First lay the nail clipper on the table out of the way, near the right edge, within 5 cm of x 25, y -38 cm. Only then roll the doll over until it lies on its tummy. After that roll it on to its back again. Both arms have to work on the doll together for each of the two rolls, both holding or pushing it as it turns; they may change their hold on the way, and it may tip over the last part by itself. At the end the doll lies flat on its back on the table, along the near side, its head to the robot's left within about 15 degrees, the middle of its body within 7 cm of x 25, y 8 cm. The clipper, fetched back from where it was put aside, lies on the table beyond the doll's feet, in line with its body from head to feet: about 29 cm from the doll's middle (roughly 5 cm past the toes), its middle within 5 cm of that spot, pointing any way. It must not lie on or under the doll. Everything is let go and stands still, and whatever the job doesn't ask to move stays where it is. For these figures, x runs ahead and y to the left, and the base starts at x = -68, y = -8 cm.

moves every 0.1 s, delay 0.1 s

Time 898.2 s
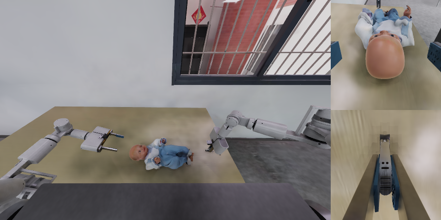C540 R580676340491600500510501599009e642576304 L421643336594533495496494400094e346611274 E500539

R461500494e470494517
R484500498e488497507
R498500500
R500500500
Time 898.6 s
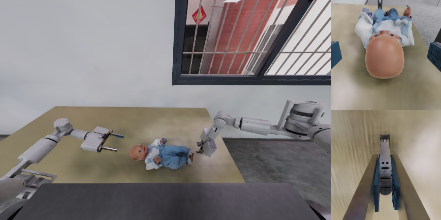C540 R566676338491600500509500600009e631574311 L421643336594533495496494400094e346611274 E500539

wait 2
R500502500
R500504500
R500505500
R500504500
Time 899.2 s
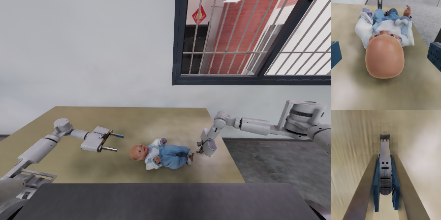C540 R566677338491600501509500600009e631575311 L421643336594533495496494400094e346611274 E500539

R500504500
R500503500
R500503500
R500503500
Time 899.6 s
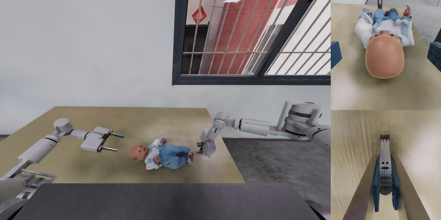C540 R566678338491600501510500600009e631576311 L421643336594533495496494400094e346611274 E500539

R500503500
R500503500
R500503499
R499503499
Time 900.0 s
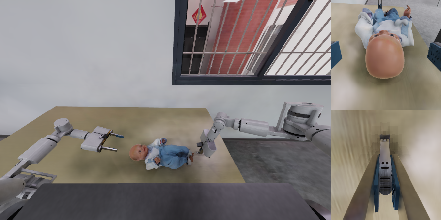C540 R566680338491600501510500600009e631576311 L421643336594533495496494400094e346611274 E500539

R499502500
R500502500
R500503500
R500503500
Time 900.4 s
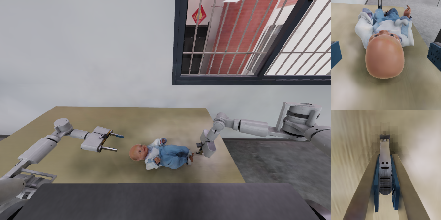C540 R566681338491600501509500600009e631577311 L421643336594533495496494400094e346611274 E500539

hold
hold
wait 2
R500500500501500500536
R500500500501500500536
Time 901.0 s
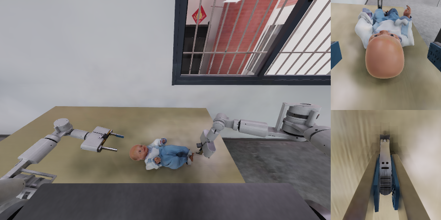C540 R566681338492600501509500600011e631577310 L421643336594533495496494400094e346611274 E500539

R500486500500500500529
R500473500500500500516
R505462501
R510456501
